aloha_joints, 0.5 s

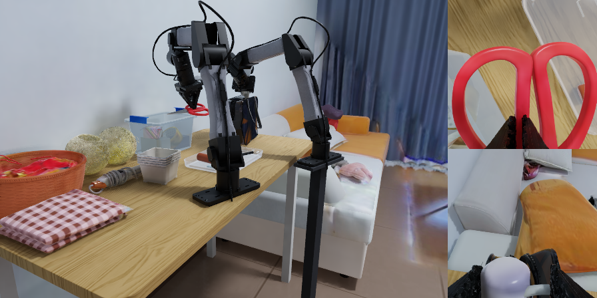R joints 4 110 96 -40 54 47, 472 -332 221, 39 -78 -48, -89 -46 3, 44. L joints -16 110 111 -83 16 82, 357 78 193, 4 -30 -95, -98 16 -9, 7. Camera -598 780 349, 72 -64 -26, -67 -75 0
[-0.284, 1.923, 1.931, -1.447, 0.280, 1.436, 0.07, 0.074, 1.923, 1.679, -0.706, 0.939, 0.817, 0.47]

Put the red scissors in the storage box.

[-0.175, 2.301, 2.504, -1.509, 0.374, 0.987, 0.00, 0.076, 1.881, 1.518, -0.514, 0.938, 0.823, 0.00]
